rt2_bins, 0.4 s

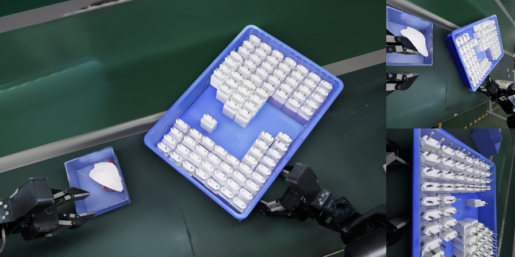R 283 -204 21, 61 40 -69, 54 -84 -1, 90. L 350 208 140, 3 -68 -73, -100 -5 0, 36. Camera 190 22 848, 33 -11 -94, -31 -95 0

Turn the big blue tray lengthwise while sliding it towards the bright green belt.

0 152 138 128 129 126 116 44 128 128 128 128 128 128 169
